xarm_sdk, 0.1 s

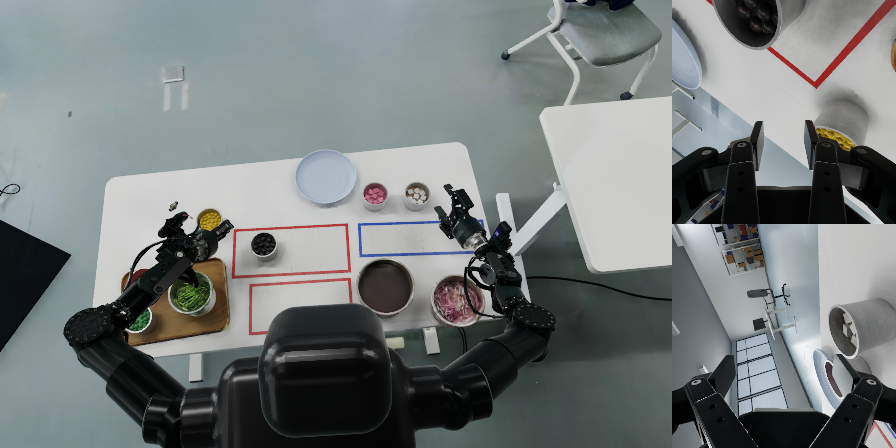R 537 -364 157, 92 34 -19, -26 15 -95, 88. L 490 249 130, 60 -23 -77, -35 79 -51, 37. Camera -36 -47 1313, 40 -1 -91, -7 -100 -2
right.set_servo_cartesian([537.4, -364.4, 157.1, -101.4, 13.2, -72.4])
right.set_gripper_position(850)
left.set_servo_cartesian([490.2, 249.1, 129.9, -146.4, 23.2, -141.7])
left.set_gripper_position(353)

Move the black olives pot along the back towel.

left.set_servo_cartesian([481.6, 227.0, 123.5, -154.6, 24.7, -150.0])
left.set_gripper_position(350)
